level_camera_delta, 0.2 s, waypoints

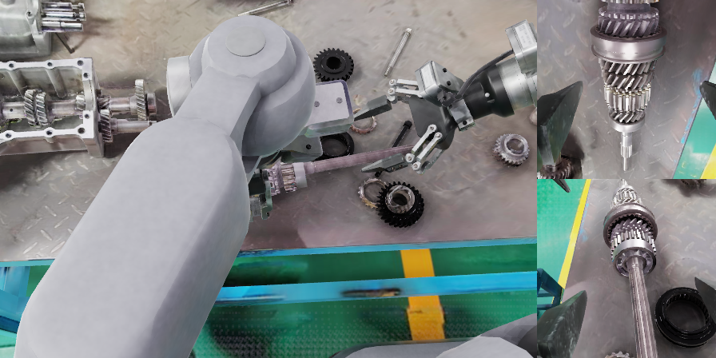R 129 602 332, -83 55 -10, -12 0 99, 79. L -25 590 281, -4 97 24, 17 24 -96, 83. Camera 710, 0 91 42, 100 0 0

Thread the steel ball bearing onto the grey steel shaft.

R524477503500500501501 L534477506502501501501
